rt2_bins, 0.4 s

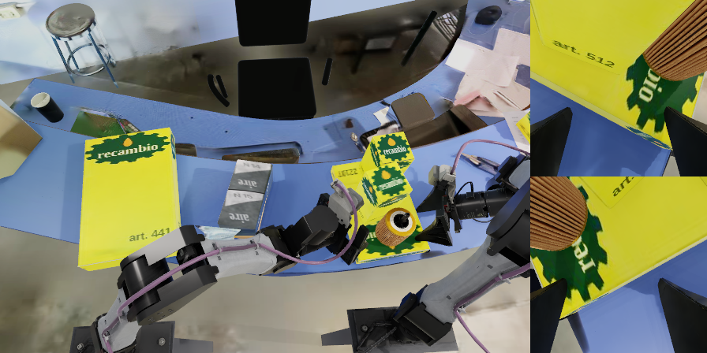R 226 -393 35, 14 81 -57, 88 -37 -31, 87. L 213 -223 37, 36 -83 -43, -80 -51 31, 87. Camera -25 -16 852, 44 -1 -90, -6 -100 -2

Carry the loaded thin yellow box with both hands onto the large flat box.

0 126 137 129 132 130 129 0 126 118 134 122 127 122 0
